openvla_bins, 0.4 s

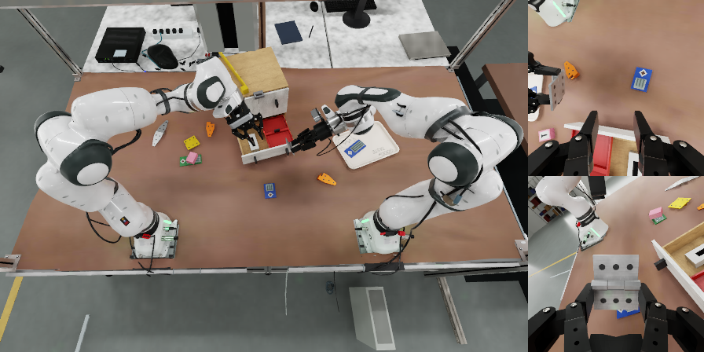R 126 -127 1092, -85 45 28, -2 -57 82, 54. L -31 -152 1034, 45 65 61, -87 47 14, 40. Camera 1192, -2 -41 -91

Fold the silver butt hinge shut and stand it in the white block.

106 132 119 132 111 122 40 129 128 129 128 128 128 116
